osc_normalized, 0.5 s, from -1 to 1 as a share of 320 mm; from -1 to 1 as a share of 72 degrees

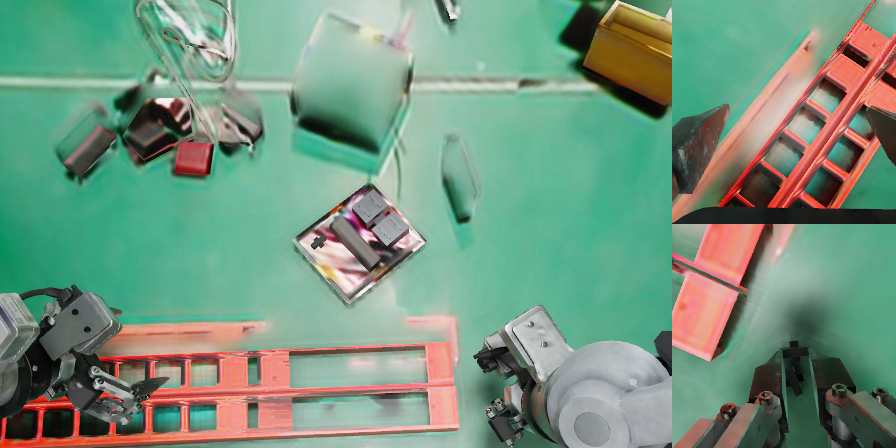R 284 -150 21, 16 11 -98, 56 -83 0, 18. L 330 232 116, 34 -45 -82, -79 -62 1, 88. Camera 116 32 991, 37 0 -93, 0 -100 0

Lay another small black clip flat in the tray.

[0.197, 0.207, 0.109, 0.001, 0.001, 0.038, 1.00, 0.000, 0.000, 0.000, 0.000, 0.000, 0.000, -1.00]
